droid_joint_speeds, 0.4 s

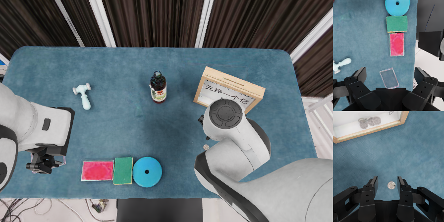R joints 14 -1 -6 -154 -29 157 29, 434 -192 117, 15 -16 -98, -64 -77 3, 35. L joints 1 -42 -1 -153 1 112 45, 330 255 318, 1 3 -100, -100 1 -1, 85. Camera 225 -14 837, 37 0 -93, 3 -100 1

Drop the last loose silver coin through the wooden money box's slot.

[-0.03, 0.21, 0.05, 0.03, 0.77, 0.01, -0.68, 0.58, 0.00, 0.00, 0.00, 0.00, 0.00, 0.00, 0.00, 0.00]
